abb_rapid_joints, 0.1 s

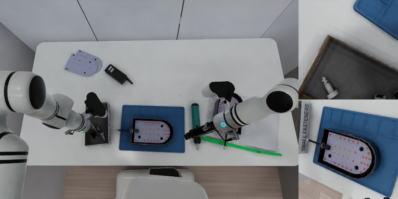R joints 48 62 -145 -97 113 56 18, 231 -123 163, -18 46 -87, 24 -83 -50, 22. L joints -92 -88 53 -89 109 10 -53, 262 260 23, 0 0 -100, -81 -59 0, 8. Camera 157 -2 852, 28 4 -96, 2 -100 -3
T_ROB_R: MoveAbsJ [48.2,62.1,-144.8,-97.0,113.1,56.0,17.9], vmax, fine, tool0;
T_ROB_R: g_MoveTo 21.8;
T_ROB_L: MoveAbsJ [-91.9,-87.6,53.0,-88.9,108.8,9.8,-53.4], vmax, fine, tool0;
T_ROB_L: g_MoveTo 7.8;

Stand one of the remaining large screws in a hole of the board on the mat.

T_ROB_R: g_MoveTo 22.4;
T_ROB_L: MoveAbsJ [-92.0,-87.8,53.6,-88.6,109.0,10.4,-53.8], vmax, fine, tool0;
T_ROB_L: g_MoveTo 23.3;
